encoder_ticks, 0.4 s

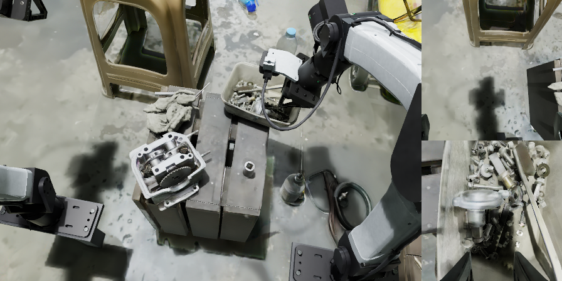R joints 19 102 76 -54 -18 -65, 328 -143 90, 6 36 -93, 100 -9 3, 34. L joints 13 76 97 -84 5 11, 272 354 301, 47 1 -88, 0 -100 -1, 98. Camera -106 -61 701, 44 9 -90, 19 -98 0
2260,3209,2917,1436,1838,1308,34,2192,2915,3157,1096,2110,2177,98

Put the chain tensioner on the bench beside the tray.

2280,3243,2912,1451,1815,1278,33,2192,2915,3157,1096,2110,2177,98
